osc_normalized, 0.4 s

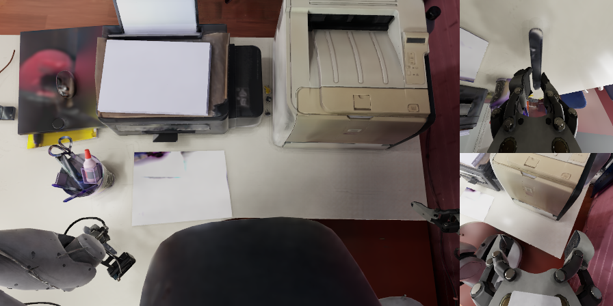R 248 -444 316, 74 32 -59, 37 -93 -4, 121. L 175 392 61, 18 24 -95, -71 70 4, 16. Camera 188 5 1017, 23 -1 -97, -4 -100 0

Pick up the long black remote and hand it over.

[0.000, 0.000, 0.000, 0.000, 0.000, 0.000, -1.00, 0.014, -0.112, 0.065, -0.194, 0.007, 0.827, 1.00]
